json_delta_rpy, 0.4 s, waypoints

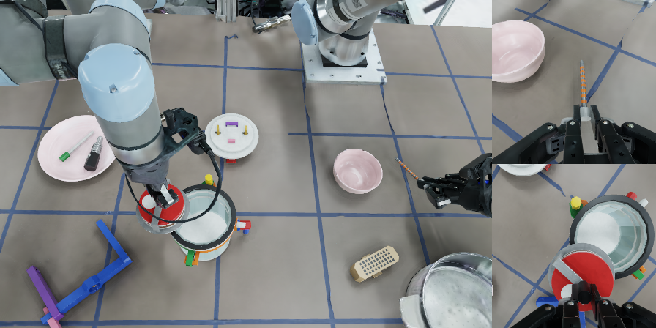R 597 -113 198, 0 -1 -100, 80 61 0, 17. L 487 496 53, -59 -38 -72, -54 84 0, 16. Camera 876 14 801, -50 5 -86, 1 100 5

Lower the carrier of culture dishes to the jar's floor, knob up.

{"right": {"position": {"x": 7.0, "y": 76.4, "z": -1.8}, "rotation": {"roll": -0.1, "pitch": 0.0, "yaw": 18.8}, "grip": 0.00}, "left": {"position": {"x": 0.0, "y": -0.1, "z": -0.1}, "grip": 0.00}}
